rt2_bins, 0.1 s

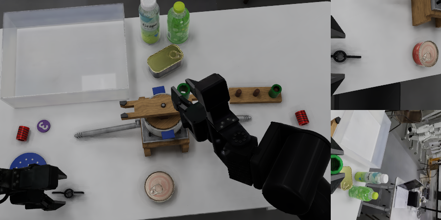R 525 -33 282, 78 42 -47, 48 -88 0, 28. L 358 266 72, 0 -51 -86, -100 0 0, 55. Camera 217 14 1034, 33 -1 -94, -3 -100 0

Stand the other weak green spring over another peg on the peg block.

0 127 110 122 127 129 120 222 128 128 128 128 128 128 121
